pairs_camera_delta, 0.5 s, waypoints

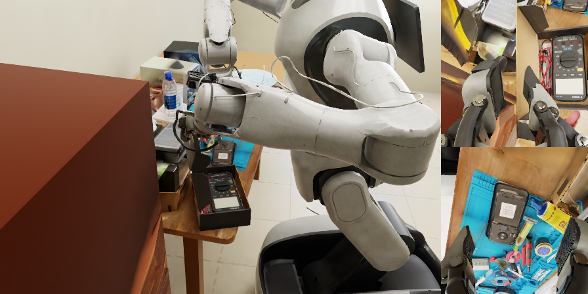R -4 -52 1266, 2 91 41, -99 9 -15, 92. L -67 -37 1007, -31 16 94, 95 14 28, 16. Camera 786, 0 -84 -54

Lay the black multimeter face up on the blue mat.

R: position x=+0 y=+0 z=+0 rotation rx=+0.1 ry=+0.0 rz=+0.0 grip=-1 | L: position x=+2 y=-9 z=-5 rotation rx=+0.0 ry=-0.2 rz=+0.3 grip=+1
